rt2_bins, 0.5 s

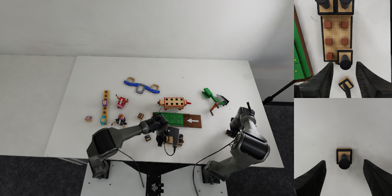R 232 -454 54, -6 -12 -99, -91 42 0, 61. L 169 -39 86, -3 -13 -99, -98 18 0, 36. Camera -81 34 996, 48 3 -88, 4 -100 -1

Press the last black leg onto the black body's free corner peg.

0 128 127 114 128 128 127 102 128 128 128 128 128 128 167
